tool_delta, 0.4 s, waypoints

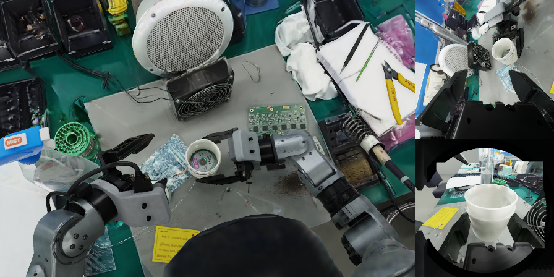R -14 646 134, -98 18 -12, -12 0 99, 59. L -80 544 112, 54 55 63, 18 66 -73, 75. Camera 714, 0 96 26, 100 0 0

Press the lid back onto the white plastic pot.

R500499500500500500459 L451559525489502441501
